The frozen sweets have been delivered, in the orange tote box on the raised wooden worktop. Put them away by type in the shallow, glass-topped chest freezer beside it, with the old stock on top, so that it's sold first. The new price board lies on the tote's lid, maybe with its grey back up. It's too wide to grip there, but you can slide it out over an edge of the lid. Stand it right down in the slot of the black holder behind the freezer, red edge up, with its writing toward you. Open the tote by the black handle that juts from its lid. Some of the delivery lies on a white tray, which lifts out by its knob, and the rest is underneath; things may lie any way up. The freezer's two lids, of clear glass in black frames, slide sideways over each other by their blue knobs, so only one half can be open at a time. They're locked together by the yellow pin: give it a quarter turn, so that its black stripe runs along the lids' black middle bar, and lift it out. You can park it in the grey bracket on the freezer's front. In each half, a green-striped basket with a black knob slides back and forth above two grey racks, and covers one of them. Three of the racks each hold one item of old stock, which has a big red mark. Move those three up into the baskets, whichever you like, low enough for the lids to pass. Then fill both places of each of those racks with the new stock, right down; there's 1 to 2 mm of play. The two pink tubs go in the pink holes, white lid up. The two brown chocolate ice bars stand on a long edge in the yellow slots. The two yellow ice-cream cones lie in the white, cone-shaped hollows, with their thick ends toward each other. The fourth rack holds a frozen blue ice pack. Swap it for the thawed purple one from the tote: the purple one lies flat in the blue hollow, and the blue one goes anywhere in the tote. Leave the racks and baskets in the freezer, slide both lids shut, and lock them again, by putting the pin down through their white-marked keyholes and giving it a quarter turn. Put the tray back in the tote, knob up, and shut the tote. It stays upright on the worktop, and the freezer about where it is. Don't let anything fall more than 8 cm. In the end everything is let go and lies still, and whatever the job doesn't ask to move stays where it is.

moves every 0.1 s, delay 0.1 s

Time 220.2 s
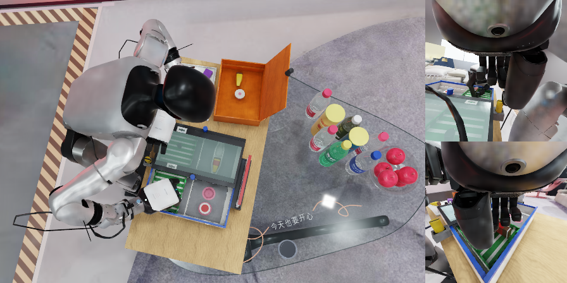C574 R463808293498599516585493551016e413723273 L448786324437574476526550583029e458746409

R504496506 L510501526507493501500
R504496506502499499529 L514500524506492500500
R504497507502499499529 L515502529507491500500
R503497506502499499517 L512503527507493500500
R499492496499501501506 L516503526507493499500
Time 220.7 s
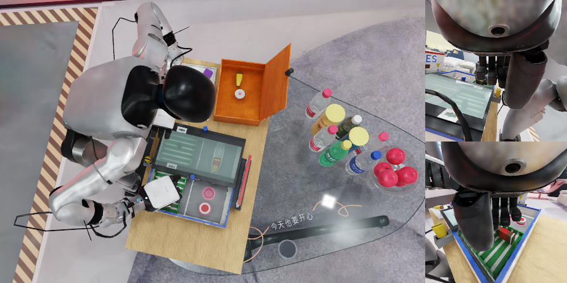C574 R464807297500598520584489553031e413722273 L451788338437575479515538591029e456735416

R498482496498501501505 L516503531509492500500
R500483494498501500505 L512504528508493500500
R510482484494504499509 L511502513503496498500
R516480477492507499509 L509501504501498497500
R524485471490511499516 L504502504
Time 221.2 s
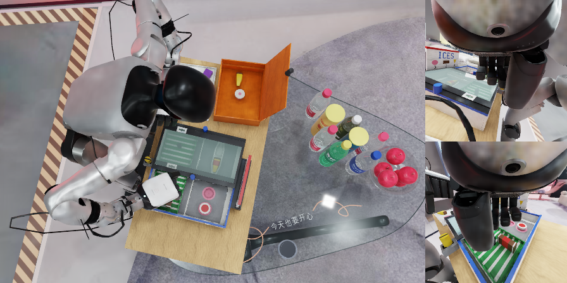C574 R465797297501598522585488551035e412717273 L455789346438576479507531595029e456727418

R532492466489513497514 L503502504
R533498464488514497509 L502502502
R532500464489515499514 L501502503
R533500464489516499513 L500502502
R528500467490516500509 L500502502
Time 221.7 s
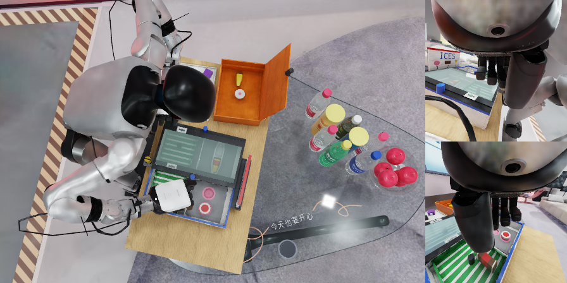C574 R480794288509599511592487537051e412719274 L455789346439577480507531595029e456727419

R529500472492518500509 L500502501
R531501477494521501508 L500501501
R532507482496523501506
R525512487497523503505
R513512488497517504505
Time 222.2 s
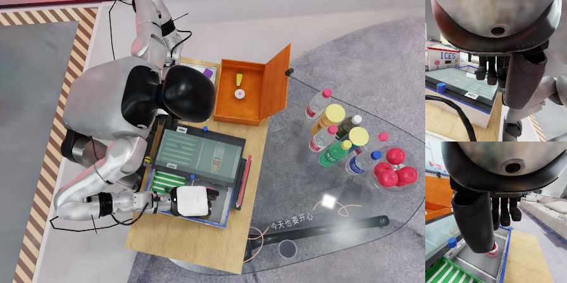C574 R496794283514599506598485511055e413732274 L456789346439577480507530595029e456727419

R501515489497510504505
R496517488496505503505
R497517487496503502505
R499514487496502501505
R499512488496502501505e500509506
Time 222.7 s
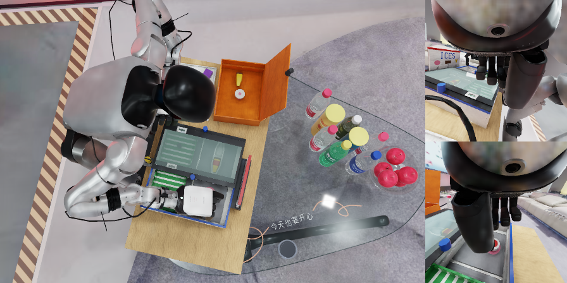C574 R497801283512599506599488505055e415740276 L456789346439577480507530595029e456727419

R500510489496502501505e500509507
R499509489495502501505
R499509488495502501505
R499509488496503501505
R499506488496502501505
